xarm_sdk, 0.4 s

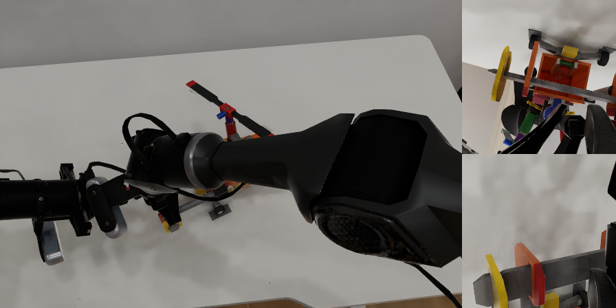R 336 112 106, 34 12 -93, 87 32 37, 13. L 330 176 98, 20 -85 -49, 91 35 -24, 11. Camera 19 24 718, 51 -6 -86, -11 -99 0
right.set_servo_cartesian([336.4, 112.1, 106.4, 158.6, 0.2, 110.1])
right.set_gripper_position(110)
left.set_servo_cartesian([329.9, 175.9, 97.9, -153.9, 57.2, 133.3])
left.set_gripper_position(92)

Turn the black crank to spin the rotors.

right.set_servo_cartesian([336.1, 112.4, 106.4, 158.6, 0.2, 110.1])
right.set_gripper_position(32)
left.set_servo_cartesian([321.1, 171.7, 88.2, -154.2, 57.2, 133.1])
left.set_gripper_position(26)
